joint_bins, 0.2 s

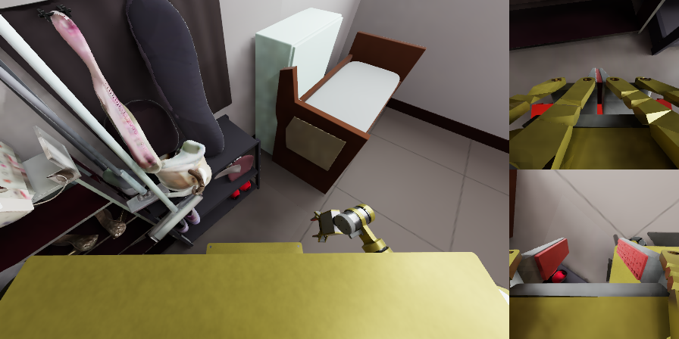R joints -111 93 -117 112 -6 -84 -65, 298 -298 -288, 13 16 -98, -99 3 -13, 70. L joints -44 -89 100 -68 -85 -28 47, 29 532 -490, 42 31 -85, 60 -80 1, 0. Torso joints 11. Base. Camera 63 -2 597, 55 0 -83, -1 -100 0

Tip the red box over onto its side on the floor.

128 128 128 128 128 128 128 220 137 128 138 116 101 121 149 0 128 128 128 128
